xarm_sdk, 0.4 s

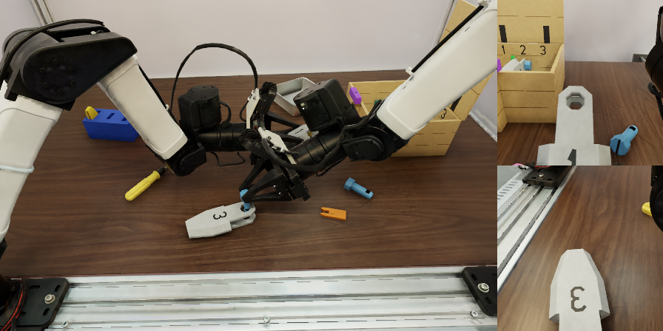R 157 20 64, -23 87 -43, 97 24 -2, 17. L 280 -73 91, 0 -100 -2, -100 0 0, 43. Camera -215 10 454, 75 1 -66, -1 -100 -3
right.set_servo_cartesian([156.6, 19.5, 64.3, -176.8, -64.4, 101.1])
right.set_gripper_position(165)
left.set_servo_cartesian([280.1, -73.5, 91.3, 175.7, -89.1, -85.7])
left.set_gripper_position(415)

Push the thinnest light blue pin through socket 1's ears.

right.set_servo_cartesian([171.4, 10.2, 123.3, -178.9, -62.9, 100.6])
right.set_gripper_position(0)
left.set_servo_cartesian([279.6, -68.2, 91.6, 179.8, -88.6, -89.3])
left.set_gripper_position(0)
